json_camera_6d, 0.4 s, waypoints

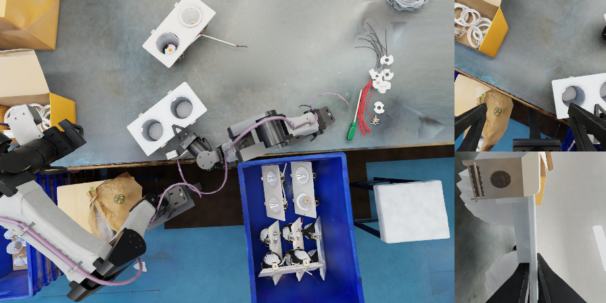R -182 -83 769, -72 -69 8, -4 -7 -100, 5. L -427 -34 564, -19 -36 91, 87 -49 -2, 90. Camera 1179, -4 -7 -100
{"right": {"position": [-0.182, -0.083, 0.769], "rotation": [-0.689, 0.724, -0.025, -0.040, -0.072, -0.997], "gripper": 0.005}, "left": {"position": [-0.427, -0.034, 0.564], "rotation": [-0.455, -0.794, -0.404, 0.871, -0.491, -0.016], "gripper": 0.090}}

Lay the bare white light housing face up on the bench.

{"right": {"position": [-0.180, -0.088, 0.771], "rotation": [-0.709, 0.705, -0.015, -0.046, -0.068, -0.997], "gripper": 0.000}, "left": {"position": [-0.427, -0.034, 0.564], "rotation": [-0.455, -0.794, -0.405, 0.871, -0.491, -0.016], "gripper": 0.090}}
